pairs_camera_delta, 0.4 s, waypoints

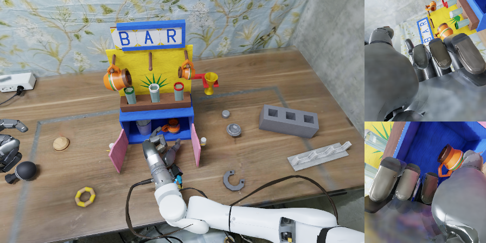R -46 47 853, 51 -71 49, 84 53 -11, 68, tips -63 -122 237, -62 -205 238, -22 -139 139, -2 -145 133, 13 -153 127. L -319 29 461, 97 -22 -7, -9 -62 78, 27, tips -52 152 217, -52 189 218, -21 150 135, -3 156 125, 14 163 110. Camera 793, 0 -58 -82

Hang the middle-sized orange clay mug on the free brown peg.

R: position x=+3 y=-25 z=+17 rotation rx=+0.2 ry=+0.7 rz=+1.1 grip=+2 thumb thumb_x=+0 thumb_y=-1 thumb_z=+0 index index_x=+0 index_y=+0 index_z=+0 ring ring_x=+0 ring_y=+0 ring_z=+0 | L: position x=+0 y=+0 z=+0 grip=+3 thumb thumb_x=+0 thumb_y=+0 thumb_z=+0 index index_x=+0 index_y=+0 index_z=+0 ring ring_x=+0 ring_y=+0 ring_z=+0
